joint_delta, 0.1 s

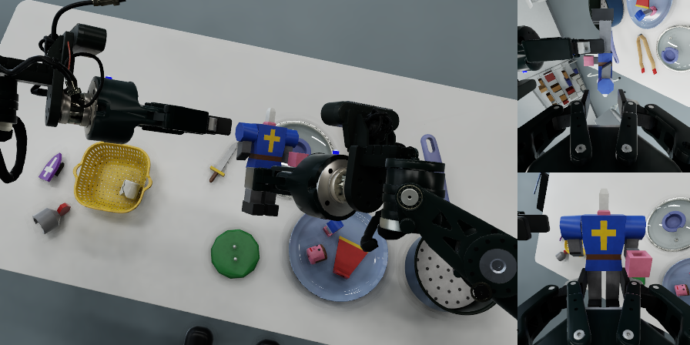R joints 99 -30 6 88 -9 33 -43, 388 -4 328, 20 54 -82, 22 -84 -50, 45. L joints -78 47 -18 -82 23 -45 9, 430 73 381, 22 -84 -50, 25 54 -81, 42. Camera 205 -28 992, 27 5 -96, 19 -98 0

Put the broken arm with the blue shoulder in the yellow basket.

R500500500500500500500455 L502472505495504536511501
